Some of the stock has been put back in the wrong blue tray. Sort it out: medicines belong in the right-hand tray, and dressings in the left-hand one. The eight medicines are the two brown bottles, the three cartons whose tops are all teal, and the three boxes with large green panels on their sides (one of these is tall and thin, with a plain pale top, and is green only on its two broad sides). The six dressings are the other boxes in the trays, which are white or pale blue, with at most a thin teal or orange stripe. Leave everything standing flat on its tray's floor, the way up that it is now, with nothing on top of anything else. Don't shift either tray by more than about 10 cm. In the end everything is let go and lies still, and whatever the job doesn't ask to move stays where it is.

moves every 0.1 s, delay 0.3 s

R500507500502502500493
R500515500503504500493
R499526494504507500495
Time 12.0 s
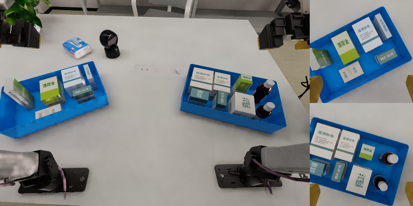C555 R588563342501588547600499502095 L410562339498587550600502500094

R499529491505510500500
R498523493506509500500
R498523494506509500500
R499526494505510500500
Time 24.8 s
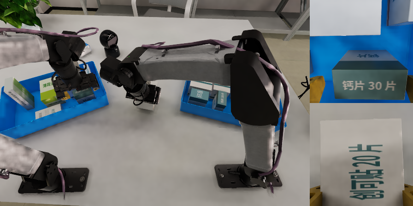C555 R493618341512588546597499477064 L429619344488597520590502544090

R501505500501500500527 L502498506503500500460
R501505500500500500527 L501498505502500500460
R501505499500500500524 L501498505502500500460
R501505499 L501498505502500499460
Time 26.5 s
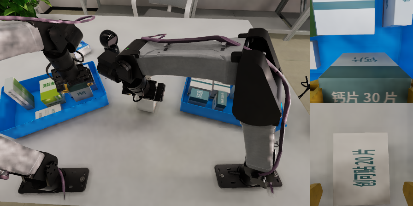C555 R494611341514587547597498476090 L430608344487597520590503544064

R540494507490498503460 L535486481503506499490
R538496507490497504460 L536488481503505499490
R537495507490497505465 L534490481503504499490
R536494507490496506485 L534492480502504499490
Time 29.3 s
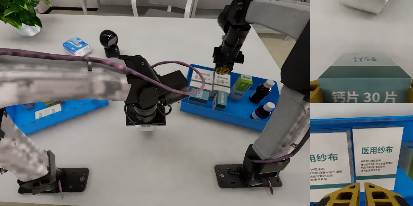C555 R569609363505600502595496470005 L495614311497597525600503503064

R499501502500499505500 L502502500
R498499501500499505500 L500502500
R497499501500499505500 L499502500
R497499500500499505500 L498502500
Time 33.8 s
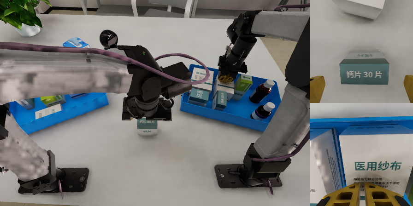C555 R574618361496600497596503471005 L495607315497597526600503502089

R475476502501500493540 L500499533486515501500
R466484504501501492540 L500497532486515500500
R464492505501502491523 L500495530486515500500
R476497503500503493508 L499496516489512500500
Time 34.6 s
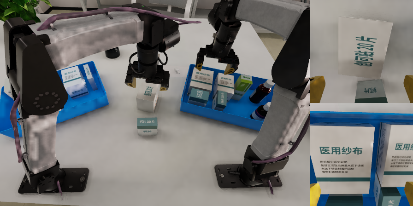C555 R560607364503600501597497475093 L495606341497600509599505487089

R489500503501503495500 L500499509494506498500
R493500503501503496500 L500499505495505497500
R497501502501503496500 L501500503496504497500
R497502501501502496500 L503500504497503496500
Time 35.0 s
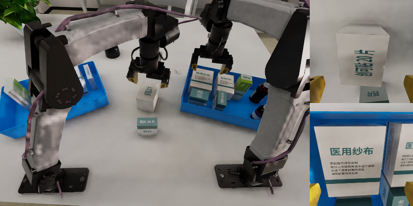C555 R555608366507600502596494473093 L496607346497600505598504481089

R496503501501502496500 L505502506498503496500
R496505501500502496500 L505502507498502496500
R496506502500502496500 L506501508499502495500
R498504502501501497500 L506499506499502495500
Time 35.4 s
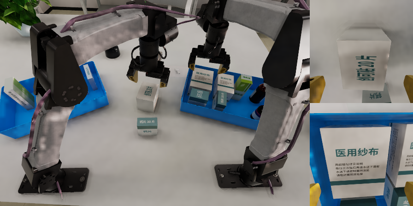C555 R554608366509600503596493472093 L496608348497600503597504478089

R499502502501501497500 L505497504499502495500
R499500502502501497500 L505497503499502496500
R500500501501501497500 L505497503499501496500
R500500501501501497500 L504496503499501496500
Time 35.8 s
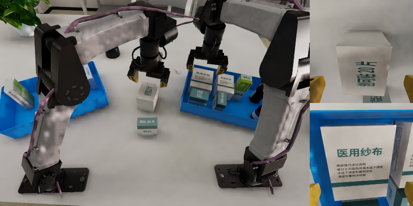C555 R553610366510600502596491472093 L496609349497600503597504477089

L504497502498501496500
L504497502498501496500
L504497502498501496500
L503497501498501496500
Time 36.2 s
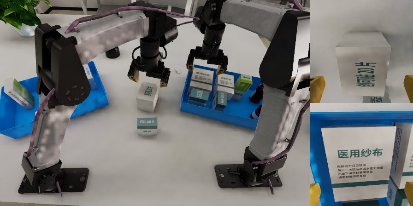C555 R553610366510599502596491472093 L496609349497600503597504477089

L503497501498501497500
L502497501498501497500
L502496501498501497500
L502497500498501497500
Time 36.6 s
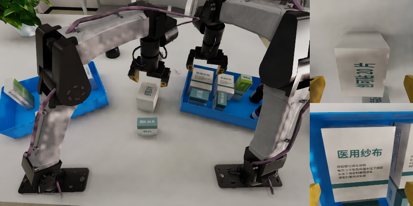C555 R553610366511599503595490471093 L497609349498600503597503477089

L502497500498501497500
L502497500498501497500
L502497500498501497500
L502497500498501497500
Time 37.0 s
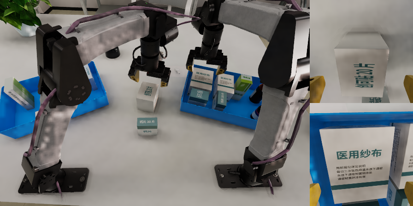C555 R553610367512599503595489471093 L497609350498600504597503477089

L501497500498501497500
hold
hold
hold
hold
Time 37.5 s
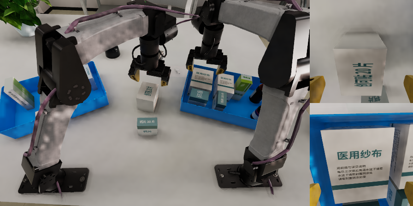C555 R553610367512599503595489471093 L497608350500600503597501476089

hold
hold
hold
hold
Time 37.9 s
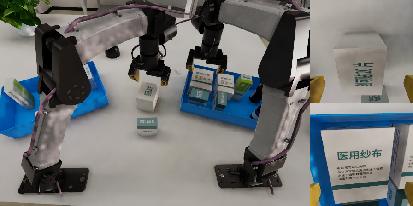C555 R553610367512599503595489471093 L497608350500600502597500476089

R499503500
R498506501501500501500
R497508502
R496511503502500502500
R496512502
R497513501
R498512501
R498513500
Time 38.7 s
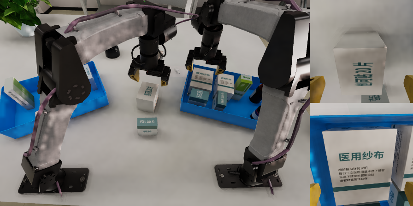C555 R553611367512599504595489471093 L497608350500600502597500476089

R498511500
R499511499
R499511499500500501500
R499509498
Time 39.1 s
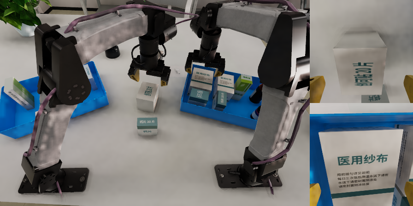C555 R553614367512599504595489471093 L497608350500600502597500476089

R501507499
R503509498499501502500
R505510496
R507508496498501502500
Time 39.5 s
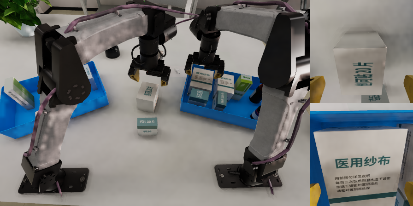C555 R553616367512599504595489471093 L497608350500600502597500476089

R508507495497500502500
R508505498498500502500
R508505498498500502500
R507507498498500503500
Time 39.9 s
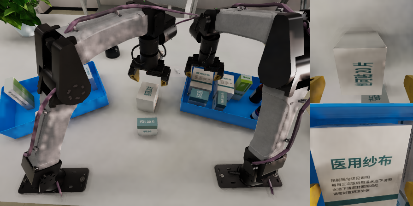C555 R553618366512599502595489471093 L497608350500600502597500476089

R506510498499500503500
R505512498498500505500
R504512498498500506500
R502509499499500508500
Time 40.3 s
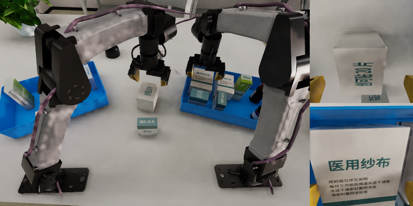C555 R554618366511599501595490471093 L497608350500600502597500476089

R500509500499500509500
R500507499499500508500
R499505499499500508500
R499504498499499506500
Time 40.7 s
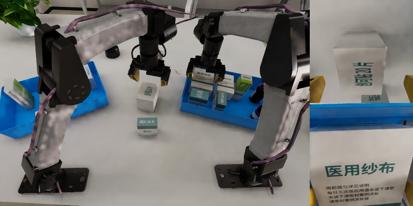C555 R554620366507600500595494471093 L497608350500600502597500476089

R500504498499499505500
R501504499500499503500
R501504499
R502504499
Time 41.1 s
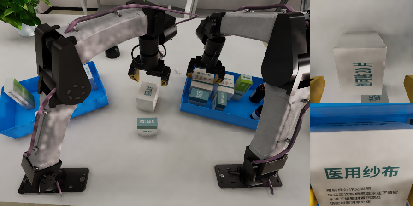C555 R554621366502600499596498470093 L497608350500600502597500476089

R502504499
R502504499
R502504499
R502504499
R501502499
R500500500500500500500
R500500500
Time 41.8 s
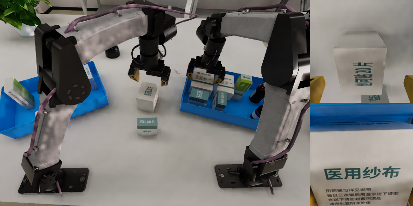C555 R554622365501600498596499471094 L497608350500600502597500476089

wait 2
L503509504501500499500
L506519507502500498500
L505527505
L503531502500500500500
L501523501
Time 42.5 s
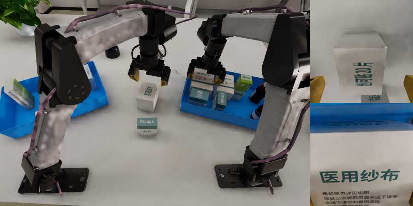C555 R554622365500600498596499470094 L497609350501600502597500476089

L501516500500500500500
L500510500
L499505499
L499504498500500500460
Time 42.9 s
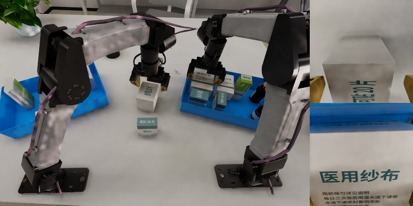C555 R554622365500600498596499470094 L497617350500600501597501476089

L498504498499500501460
L499502498500500500460
L499502498500500500460
L499502498500500500460
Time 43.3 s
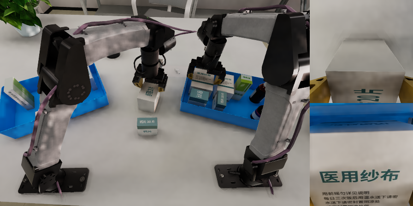C555 R554622365500600498596499470094 L498618350500600501597500476067

L499502498500500500460
R500500500500500500460 L499502498
R500500500500500500460 L498502497
R500500500500500500460 L498501497
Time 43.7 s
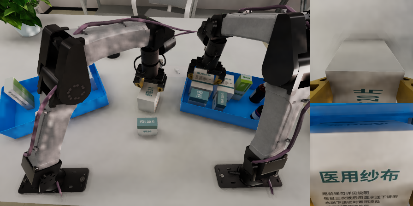C555 R555622365500600498596499470094 L498618350500600501597500476064

R500500500500500500460 L498502497
R500500500500500501460 L498502497
L495492494498500502490
L492483490496501504490
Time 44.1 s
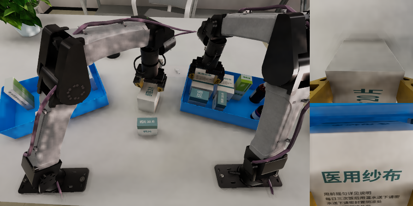C555 R555622365501600498596499470084 L498618350500600501597500476064

R500489494497500500490 L487467491496503503490
R501478488495500499490 L483456493497505502490
R502458486494500499490 L471455496498512501490
R503442486494500499490 L461456497499517501490
R499438492498500500490 L458459496501519500490
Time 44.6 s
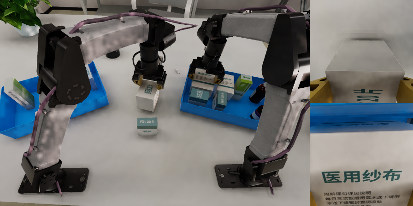C555 R555622365501600497596498470084 L497612350500600501597500475064

R496443494500499501490 L461459496504519498490
R494451494501499501490 L465463494505520497490
R496466493 L476475494503516498490
R482480488499497501490 L477483495502516500490
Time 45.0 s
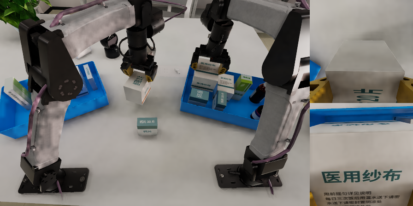C555 R555606366501600498596499470084 L486603351499600499594500465064

R468492482497495500490 L475488496501516501490
R456495480498493501490 L469488495500518501490
R466495485499495501490 L475486496502514500490
R469496488500497501490 L475485496502514499490
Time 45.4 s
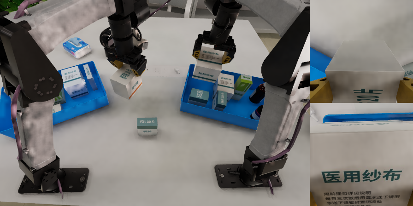C555 R552595366500600502596501472084 L478596351501600502588500452064

R467497488500498501490 L474487495502516500490
R460499486500497501490 L470488496502517500490
R465499489500496501490 L476489497502514500490
R465500489500496501490 L476489497502515499490
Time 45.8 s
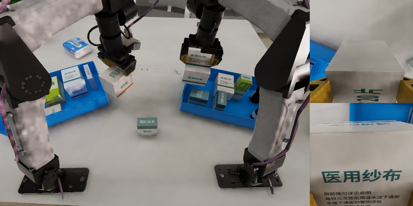C555 R541595361500600501598500479084 L470595351500600501581500442064

R465500490500497501490 L475489496502516500490
R459500488500496502490 L470490495502518500490
R466500489500497502490 L476489496502514499490
R466502488499497501490 L476489496503515499490
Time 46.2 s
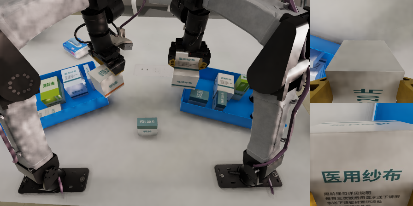C555 R529596357500600501599500485084 L461594351500600500574500432064

R465504490499497501490 L476490496503516499490
R458507490500496502490 L471491495503518500490
R466506489499496502490 L477491497503514499490
R468511490499497502490 L481492498503514499490
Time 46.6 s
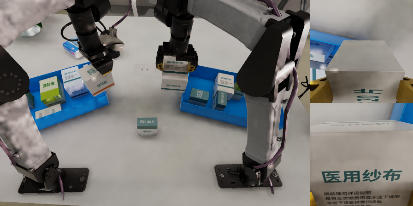C555 R518597354499600501600501491084 L453593351500600499565500424064

R467515494500498502490 L484494498503513499490
R463520495500497502490 L483496498503513499490
R465518496501497503490 L485495498504511499490
R470516496501497503490 L490495498504509499490
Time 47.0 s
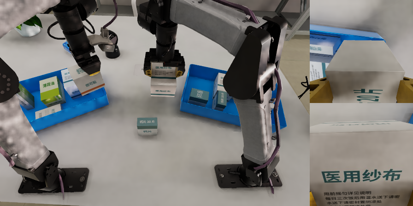C555 R508601351500600500600500496084 L445592351500600499556500417064

R476512497502499504490 L494497498504508499490
R480513498501499503490 L496498499503506499490
R482515496 L496499499503505499490
R484514495 L497497499504504499490
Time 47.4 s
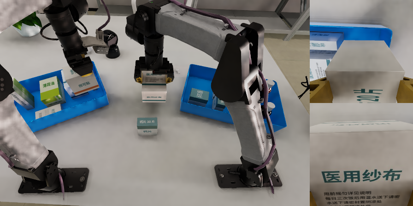C555 R500608349500600500600500500084 L440593350500600500549500413064

R488511496 L498497498503503499490
R492509495 L500494498503502499490
R495510494498500500490 L500493498503502499490
R496511493 L500493497503502499490
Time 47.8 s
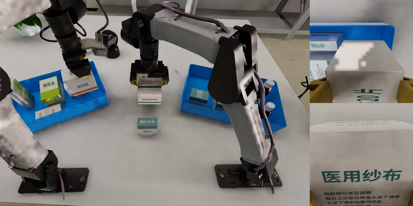C555 R496611349499600501600501501084 L438595350500600500546499411064

R495509493498499500490 L500493496
R495509493 L500493496502501499490
R495506494 L500493496
R495503494 L500493497
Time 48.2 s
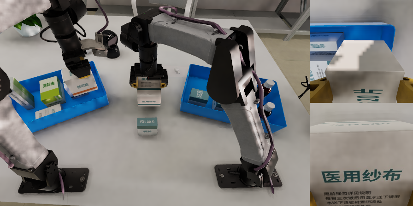C555 R496614348500600500600500501084 L438595350500600500545500411064

R494499496 L500493497
R494498496 L500493497
R495498496 L500493497
R495498496 L500493497
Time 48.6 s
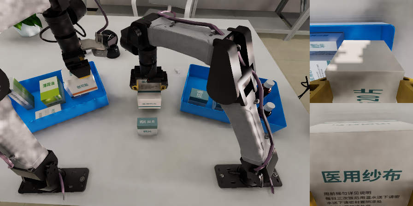C555 R496617348501600499600499502084 L438595350500600500545500411064

R495498496 L500493497
R495498496 L501495497
R495498495 L501498497
R495498496 L501500498
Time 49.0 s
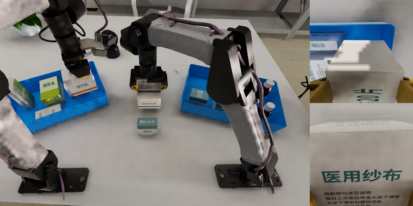C555 R496617348501600499600499502084 L438594350500600501545501411064

R496498497 L501501498
R498498498 L501500498
R498498499 L501500498
R498498499 L501500498
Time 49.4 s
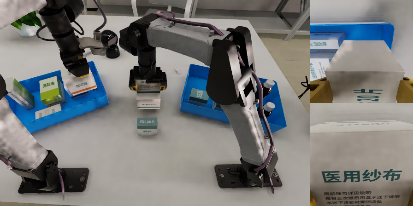C555 R495617347500600499600500502084 L438593350501600502544502410064

R498498499 L501501498
R498498499 L501500498
R498498499 L501500498
R498498499
R499498499
R499498500
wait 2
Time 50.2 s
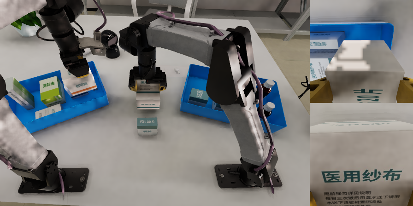C555 R495617347500600499600500502084 L438593350501600502544501410064

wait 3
R498503502 L501510505501500500490
R496507503501500501490 L502519510503499500490
R496512503 L502532513504499500490
R497516502 L503539516505498499490
R500516500 L503528516506498499490
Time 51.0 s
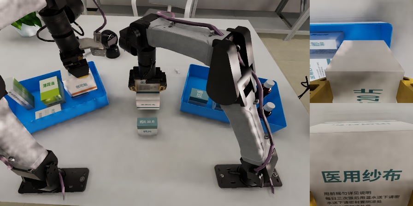C555 R494617347499600499600501502084 L438595349501600501544500410064

R501515498 L503528516507498499490
R501513498 L503532514507498499490
R502511498 L502528510505498500490
R502509498500500499490 L501522508504498500490
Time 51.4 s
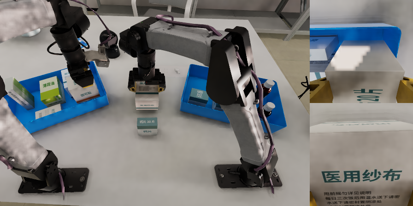C555 R493619348498600500600502502084 L438606349501600500544500410064

R501507499 L501517508504498500490
R502507498 L501516504
R502506498500500498490 L500513501501498500490
R503505498 L501506503
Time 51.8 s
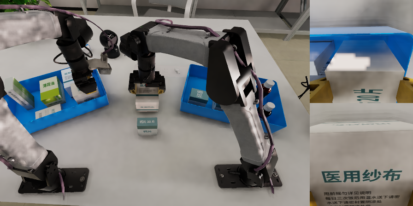C555 R494622347499600499600501502084 L438614349501600501544500410064

R503503499 L501501505502498500490
R503503499500500498514 L501501504501498500514
R503503499500500498512 L501501504501498500514
R503503499500500498511 L501501505501498500513
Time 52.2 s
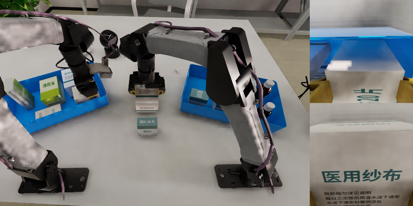C555 R493623347499600499600501502084 L438618348501600500544500410064

R504503499 L501501505
R504503499 L501501505
R504503499 L501501505
R504503499 L501501505
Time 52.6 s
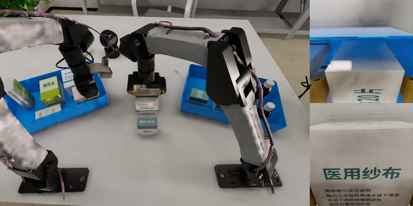C555 R493623347499600499600501502093 L438618348501600500544500410077

R504503499 L501501505
R506498497499500497500 L500491500499499501500
R508491496498500497500 L499481494497500501500
R508481495498500497500 L495467494496497501500
R507471495498500497500 L491458492496493501500
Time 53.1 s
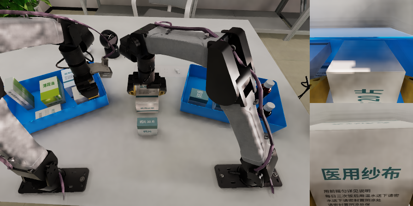C555 R494623347499600499600501502093 L438618348501600501545500411077

R503463496500500499500 L484465497498486501500
R501461494501500499500 L477478499499480501500
R500470485504500500500 L473491497498476501507
R498475478506500501500 L473497498498474501507
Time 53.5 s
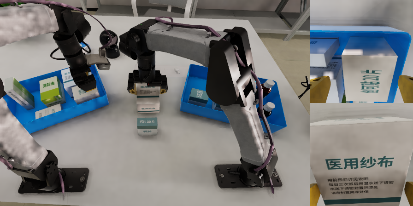C555 R494618346500600498600500502093 L437608350501600502549501413077

R500482469508500501500 L474498500499474501500
R498482470510501503500 L474499501499474501500
R499484471511502503500 L473500501499474501500
R498487473511503503500 L473502501499473501500
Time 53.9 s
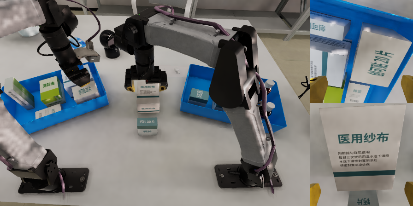C555 R494611341501600501600499503093 L429605351501600501568500427083

R499490473511503502500 L473503501498473501500
R500491472511503502500 L473504502498473501500
R500491472511503502500 L473505503498473501500
R500491473511503503500 L473507502497474501500
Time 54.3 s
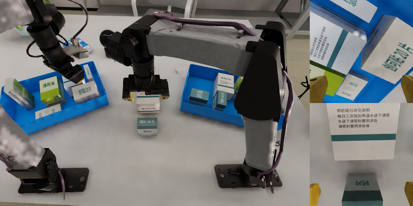C555 R494608328502600508600498505093 L421605351501600502585500447083

R500494478511503503500 L473507502497474501500
R500498482510503503500 L473507502497473501500
R500501491508504502500 L473507502497473501500
R499502497506504502500 L473507502497473501500
